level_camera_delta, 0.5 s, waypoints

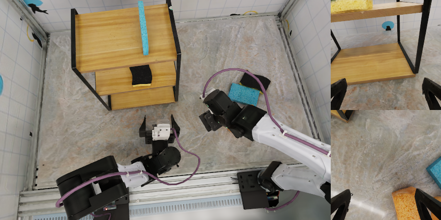R 168 770 247, -13 89 43, 83 -14 53, 79. L -33 765 223, -5 17 98, 100 8 4, 95. Camera 873, -1 95 32, 100 1 0

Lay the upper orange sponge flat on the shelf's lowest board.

R556510489458485476501 L572512506501514501501
